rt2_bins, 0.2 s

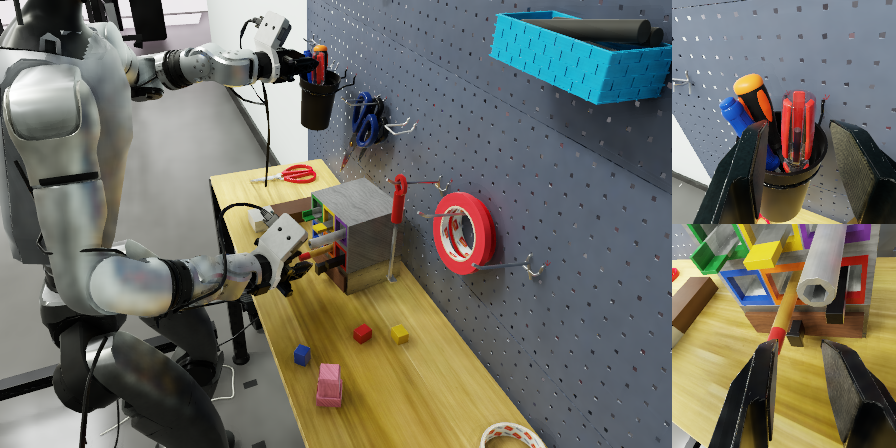R 274 -20 80, 72 59 -37, 50 -81 -30, 25. L 348 286 320, 85 51 -10, 50 -86 -11, 38. Camera 162 -711 605, 20 81 -55, 97 -24 0

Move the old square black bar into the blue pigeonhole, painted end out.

0 135 126 126 129 131 113 174 128 128 128 128 128 128 136
